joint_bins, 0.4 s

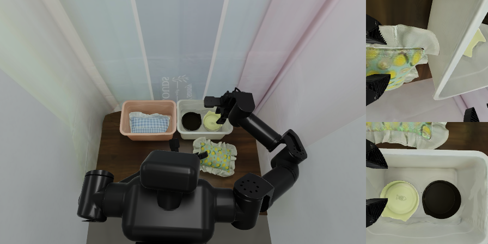R joints -54 -49 63 -103 13 44 78, 473 -217 236, 3 16 -99, 100 6 4, 46. L joints -2 23 -55 -104 76 12 22, 291 -144 135, 45 -72 -53, -12 -64 76, 44. Camera -45 -26 1383, 39 0 -92, 5 -100 2

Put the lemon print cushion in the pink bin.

128 128 128 128 128 128 128 115 159 149 139 74 126 101 158 0
